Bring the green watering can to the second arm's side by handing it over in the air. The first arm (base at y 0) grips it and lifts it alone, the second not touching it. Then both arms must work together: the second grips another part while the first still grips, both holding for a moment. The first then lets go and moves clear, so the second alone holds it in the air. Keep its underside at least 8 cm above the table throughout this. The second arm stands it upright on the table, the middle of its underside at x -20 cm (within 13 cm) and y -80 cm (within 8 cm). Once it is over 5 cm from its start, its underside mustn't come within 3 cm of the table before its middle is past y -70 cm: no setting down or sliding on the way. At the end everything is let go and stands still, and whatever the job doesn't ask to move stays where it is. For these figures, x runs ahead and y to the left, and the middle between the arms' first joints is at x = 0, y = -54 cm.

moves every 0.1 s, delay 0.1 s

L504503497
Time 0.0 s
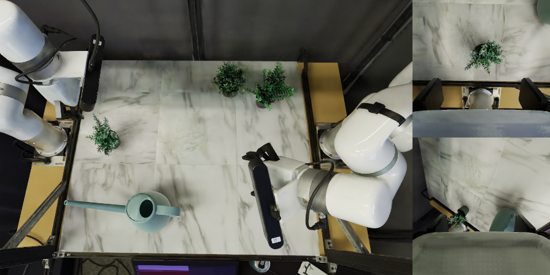C571 R526665283446577533526552419089 L418659330501600500499500600089

L514512487
L524525472502500499500
L529538457502501499500
L527548442502502499500
L519555431502503499500
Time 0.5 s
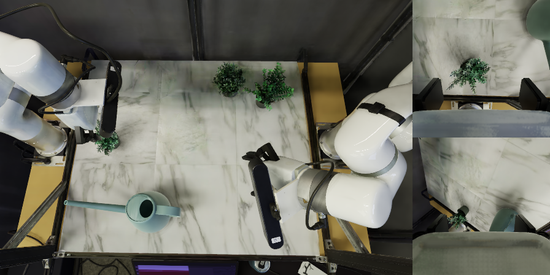C571 R526665283446577533526552419089 L429670315505600502498498600089

L507560423501504499500
L493561423500504499500
L481557428500505499500
L474549440500505500500
L475538456499504500500
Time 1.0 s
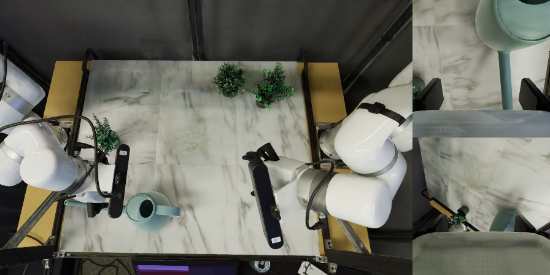C571 R526665283446577533526552419089 L429698275510599501504499600089

L483523476
L492510492
L499502499
hold
hold
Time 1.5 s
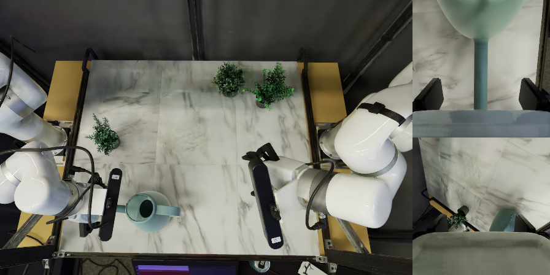C571 R526665283446577533526552419089 L423706266510599500506500600089

hold
L501506500
L501511500
L500515501
L501514501
L501514501
L501514500
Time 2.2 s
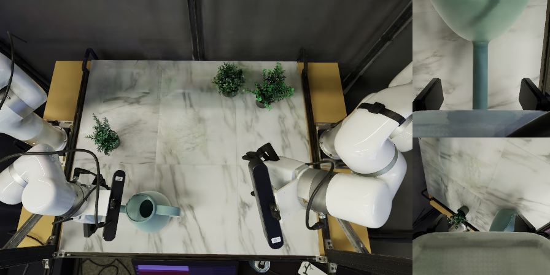C571 R526665283446577533526552419089 L424712266510599499507500600089

L500515501500500500482
L500515501500500500482
L500513501501500500464
L500510501501500500474
L500505500500500501460
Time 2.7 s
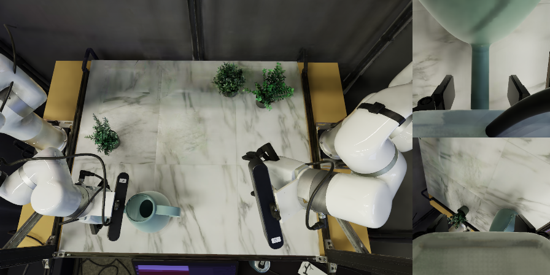C571 R526665283446577533526552419089 L424718266511599500507500600059

L500502501500500501460
L501500500500500500460
L500500500500500500475
L500500500500500500477
L500500500500500500477
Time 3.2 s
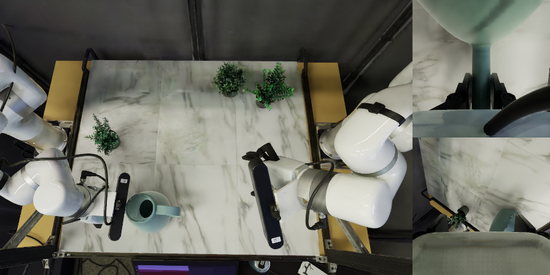C571 R526665283446577533526552419089 L424719266510599500507500600023

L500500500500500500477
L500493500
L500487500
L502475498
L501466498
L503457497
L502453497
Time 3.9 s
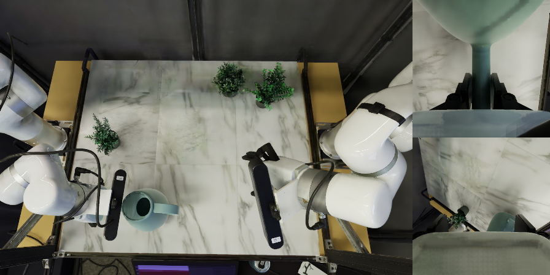C571 R526665283446577533526552419089 L424709267509600501506499600023

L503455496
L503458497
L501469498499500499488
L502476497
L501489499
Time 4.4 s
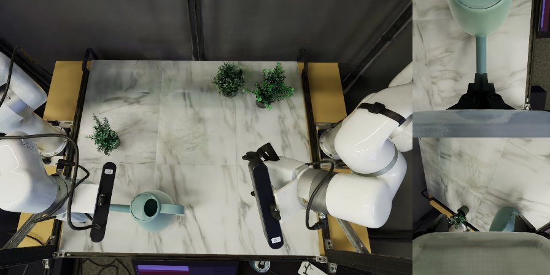C571 R526665283446577533526552419089 L424690266510600500506499600000

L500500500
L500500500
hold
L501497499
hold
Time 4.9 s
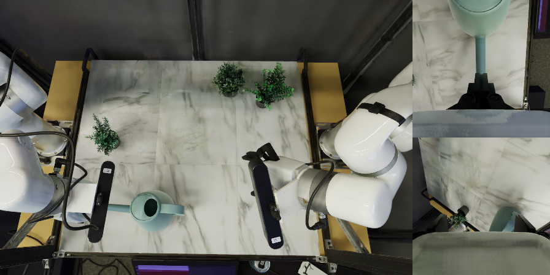C571 R526665283446577533526552419089 L425688266510599499507500600000

hold
L500506500500500500540
L501511500500500500540
L500514501501500501540
L501514501500499500540
L501514500500499500540
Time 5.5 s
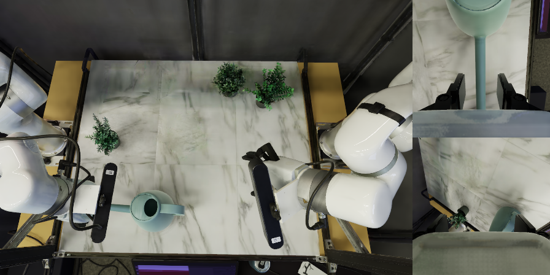C571 R526665283446577533526552419089 L425692266510599499506500600046

L500514501501500501536
L500513501501500500521
L501514501500500500509
L500514501
L500514501
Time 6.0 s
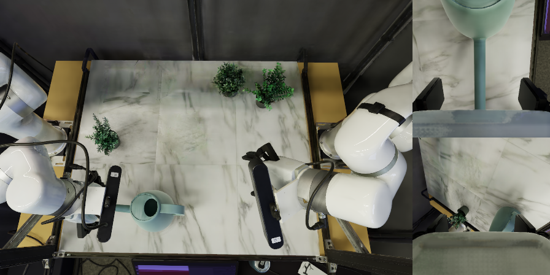C571 R526665283446577533526552419089 L426699266511599499506500600088

L500514500
L500514501
L501514501501499500500
L501514501
L500514501
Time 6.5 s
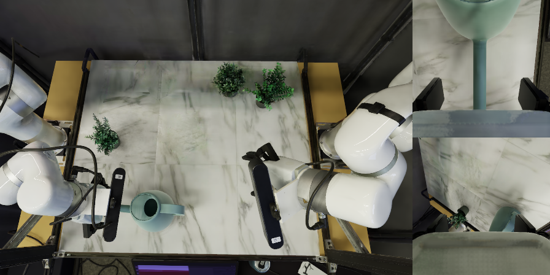C571 R526665283446577533526552419089 L426705265511599500505500600088

L500514501
L500514501
L500514501
L501514501500499501500
L501514501
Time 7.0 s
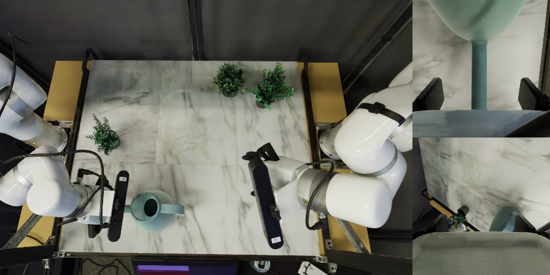C571 R526665283446577533526552419089 L427712265511599500505500600088

L500514501500499500483
L500514501501500500483
L500512501501500501465
L500510501500499501474
L500505500500500500460
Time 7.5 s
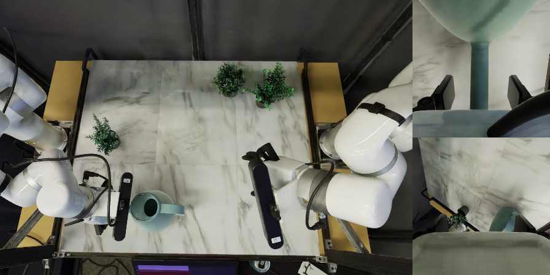C571 R526665283446577533526552419089 L427718265510600500504500600059

L500502501500500500460
L500501500500500500460
L500501500500500500474
L500500500500500500478
L499500500500500500477
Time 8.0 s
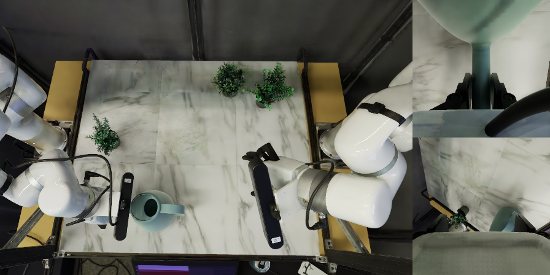C571 R526665283446577533526552419089 L427719266510599500504500600023

L500500500500500500477
L500494501
L500487500
L501475498
L502466498
L503457497
L503453497
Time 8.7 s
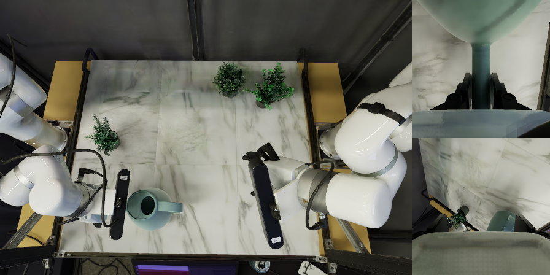C571 R526665283446577533526552419089 L426709267509600501504498600023

L504454496
L503459496
L502468497
L502475497
L501487498
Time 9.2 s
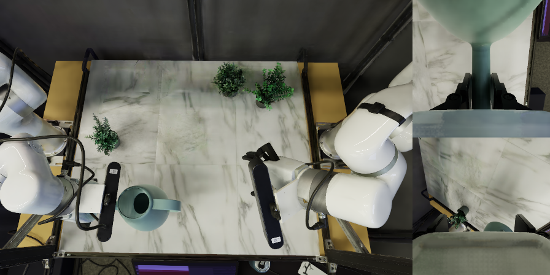C571 R526665283446577533526552419089 L427690266509600501504499600023

L502494498
L501498500
L500499500
L500499499
hold
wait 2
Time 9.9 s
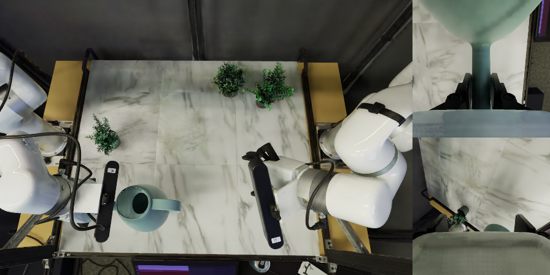C571 R526665283446577533526552419089 L427688266510600500504500600023

hold
R499496502498501499475 L506495504
R498491504496502497475 L512491508
R496482508492505496482 L521484514500498500490
R494477510490506495500 L526479519500497500490
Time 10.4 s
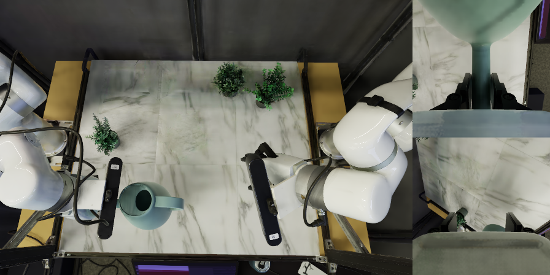C571 R526663284450581531526548416066 L430685268510600500504499600023

R493473512488507494500 L532474521500496499490
R493472513487507494500 L535473522500496499490
R492470513488507494500 L536472523499497499490
R492470513488508494500 L535472523499497499490
R492471512487508493500 L535472523500497500490
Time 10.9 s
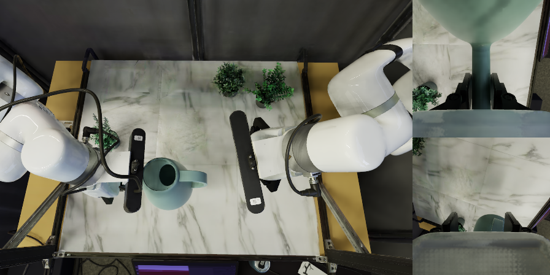C571 R523650290464592517520525405065 L447672280510599501498500600023

R492471513487507493500 L536472523500497500490
R492474512489507494500 L533475520499497499490
R492477510491506495500 L528477518499497499490
R494484507493504497500 L520484514
R495488506495503498500 L516488510500498499490
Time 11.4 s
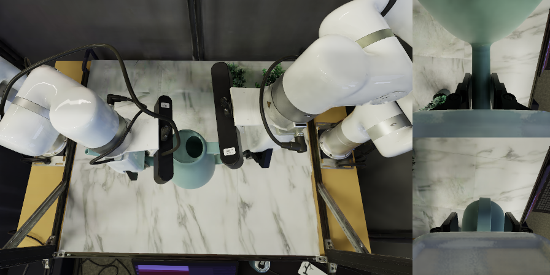C571 R520637296476597501510503401065 L462660291510599501494500600023

R498494503498502499500 L508495505
R498498501 L503498501
hold
hold
hold
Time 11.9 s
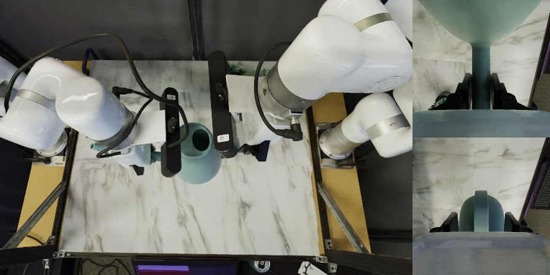C571 R519635297477597499508500400065 L465658293511599501492500600023

hold
L501495501
L502490501500501500490
L505476502
L507466502
L508470501500501499490
L506480500
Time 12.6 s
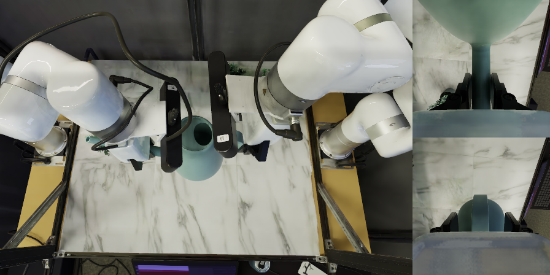C571 R519635297477597499508500400065 L467648294510599501494500600023

L504488500
L504490500
L502495500
hold
hold
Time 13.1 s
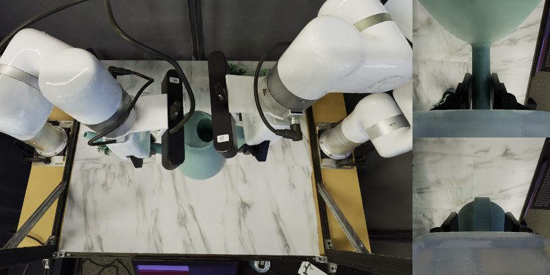C571 R519635297477597499508500400065 L468643294511599501494500600023

hold
R500500500500500500460
R500500500500500500460
R500500500500500500460
R501500500500500500465
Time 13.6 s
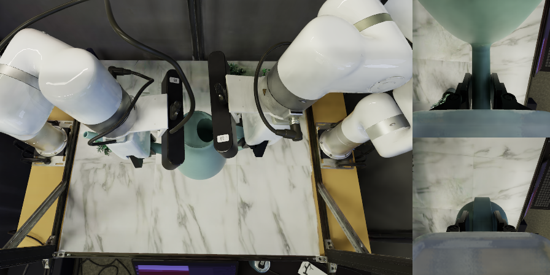C571 R519635297477597499508500400030 L468643294511599501494500600023

R500500500500500500474
R500500500500500500474
R500500500500500500474
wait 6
L500500500500500500540
L500500500500500500540
L498496500500500500540
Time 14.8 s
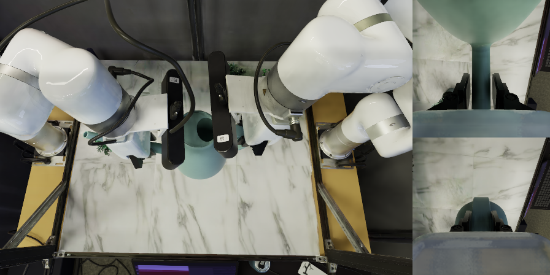C571 R519635297477597499508500400027 L468643294511599501494500600038

L497492500500500500540
L494481500500500500528
L491473499500500500516
L488463498500500499505
L484457498
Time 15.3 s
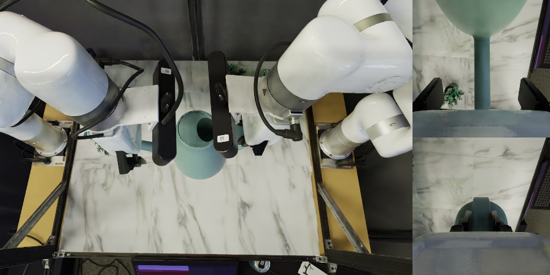C571 R519635297477597499508500400027 L465634294510600501494499600088

L482454498
L481456498
L481461497
L482464497
L486474498
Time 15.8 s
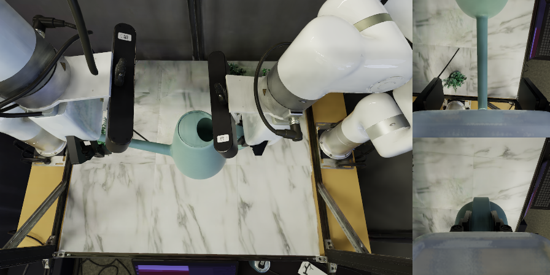C571 R519635297477597499508500400027 L454613293510600502494499600088

L491482499
L496492499
L500497499
hold
hold
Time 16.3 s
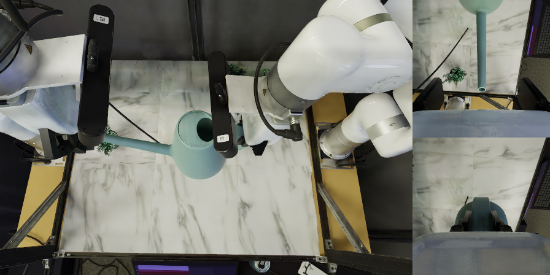C571 R519635297477597499508500400027 L451606293511599501494500600088

hold
R502502498
R506509493
R512518485500501499490
R518528479500502498490
R524536475501502499490
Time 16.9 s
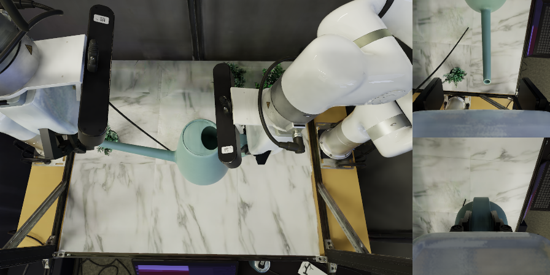C571 R522640292478598499506500400027 L451606293511599501494499600088

R531543473501502499490
R538549472501502499490
R543555473
R548558476501500499490
R551560481501501499490
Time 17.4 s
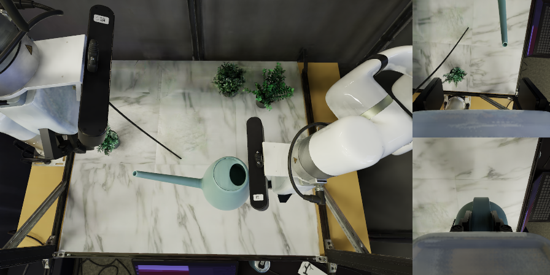C571 R540664278478598501501501400027 L451606293511599501494499600088

R552560486
R552559492500500500490
R550556498
R546550502
R540544504
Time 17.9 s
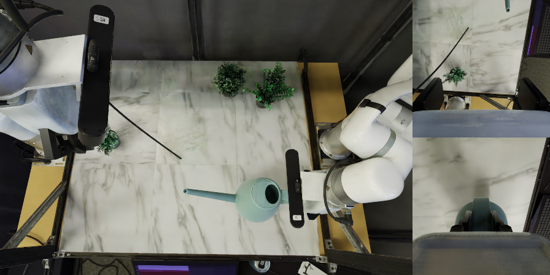C571 R565694271478598501498500400027 L451606293511599501494499600088

R532536505
R524527506
R514516504
R505506502
hold
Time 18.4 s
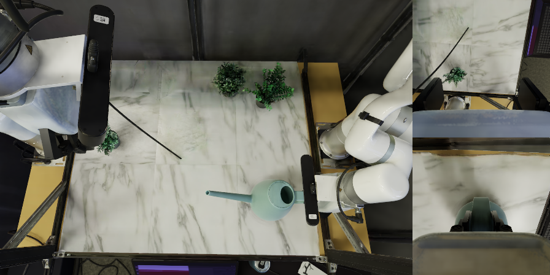C571 R578708273478598501499501400027 L451606293511599501494499600088

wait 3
R500501500
R500503500
R500503500
R500503500
R500503500
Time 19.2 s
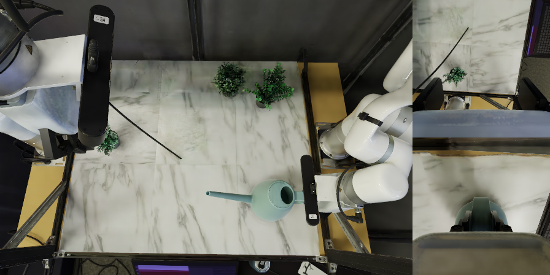C571 R578709273478598501500501400027 L451606293511599501494499600088

R500503501
R500503501
R500503500
R500503500
R500503500
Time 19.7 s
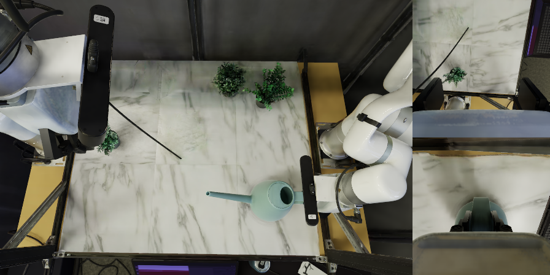C571 R578710273478598501499501400027 L451606293511599501494499600088

R500504501
R500503501
R500503501
R500503500
R501504501
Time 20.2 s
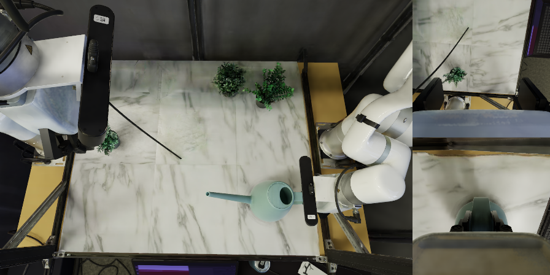C571 R578711273478598501500500400027 L451606293511599501494499600088

R500500500
R500500500
hold
hold
R500500500500500500540
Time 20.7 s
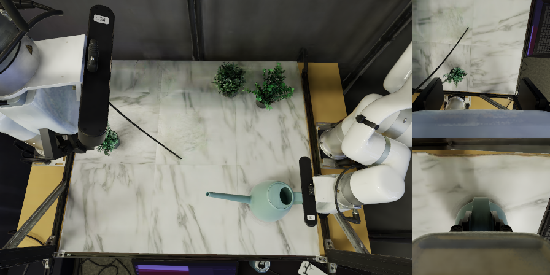C571 R578711273478598501499501400027 L451606293511599501494499600088

R500500500500500500540
R501497500500500500540
R501494500500500500538
R500483499499500500524
R501475499499500500513
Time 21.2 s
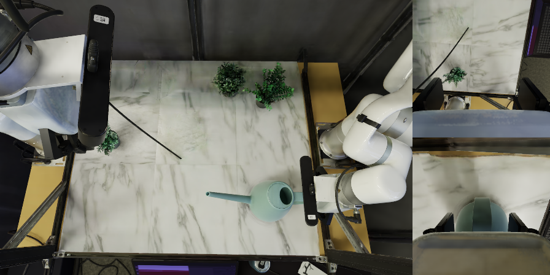C571 R578709273479598502499502400080 L451606293511599501494499600088

R501465497
R502460497
R502461496
R503464496
R502473497
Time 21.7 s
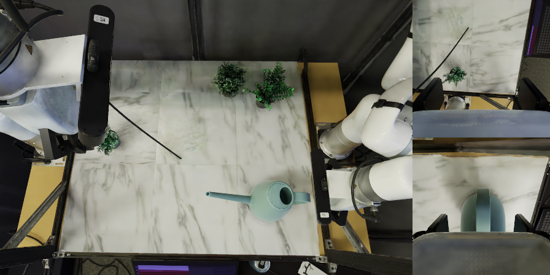C571 R580693274479598502499502400088 L451606293511599501494499600088

R501481497
R501491499
R500496499
hold
hold
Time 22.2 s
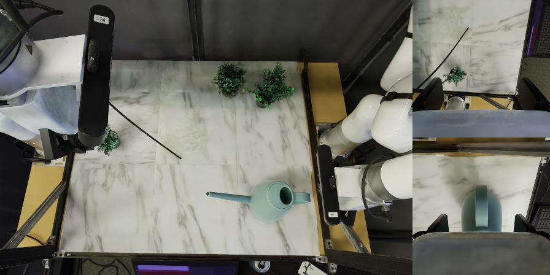C571 R580687273478598501499501400088 L451606293511599501494499600088

hold
hold
hold
hold
hold
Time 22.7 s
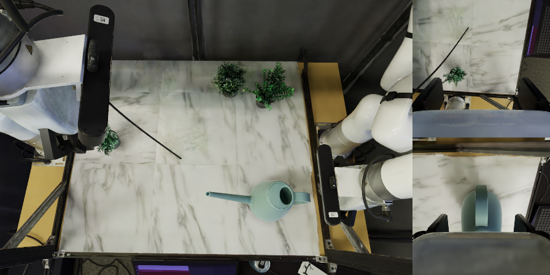C571 R580686273478598501499501400088 L451606293511599501494499600088

hold
hold
hold
hold
hold
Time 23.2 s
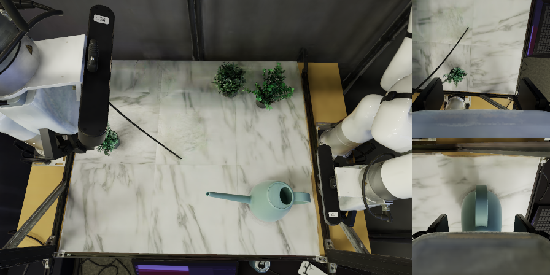C571 R580686273478598501499501400088 L451606293511599501494499600088

done
